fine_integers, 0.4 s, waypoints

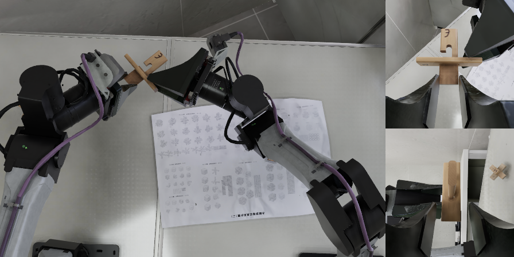R 380 124 212, 41 91 3, 0 3 -100, 47. L 370 180 231, 63 -68 -37, -74 -68 0, 27. Camera 146 42 1028, 17 1 -99, 4 -100 0
38005,12354,21240,-15171,3284,-3250,4732,37047,17967,23100,20885,-9186,14188,2703

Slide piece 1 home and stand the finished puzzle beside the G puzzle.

36671,9458,20975,-15160,3349,-3255,4792,36940,17904,23070,20846,-9241,14188,0
